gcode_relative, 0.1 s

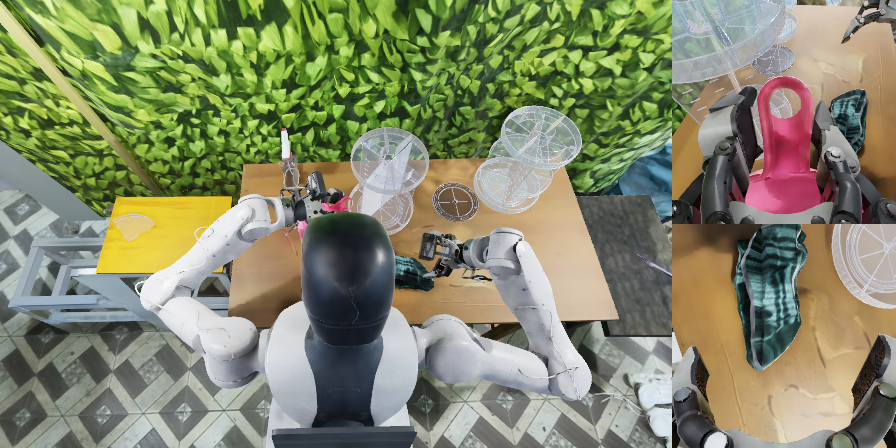R 278 -258 177, 28 59 -76, 95 -26 15, 120. L 388 -18 292, 24 -95 -22, -97 -23 -6, 41. Camera -137 7 1208, 46 0 -89, -2 -100 -1

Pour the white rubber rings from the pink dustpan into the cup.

T1 G91 G1 X0.0 Y0.0 Z0.0 A0.0 B0.0 C0.0 S120.4
T2 G91 G1 X-0.1 Y3.1 Z-15.5 A2.2 B0.7 C0.3 S0.0
